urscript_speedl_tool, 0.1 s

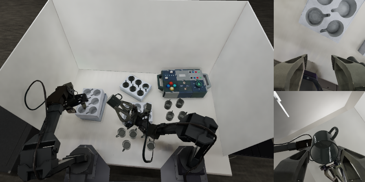R -103 644 320, -70 -57 42, 10 51 86, 48. L -348 787 365, 1 100 1, 92 -1 40, 46. Camera 1030, -2 85 53, 100 2 0

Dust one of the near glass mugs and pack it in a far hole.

speedl(in_tool([-0.001, -0.006, 0.003, 0.00, 0.00, 0.00]), a=5) # right
rq_move(120) # right
speedl(in_tool([0.000, 0.000, 0.000, 0.00, 0.00, 0.00]), a=5) # left
rq_move(81) # left
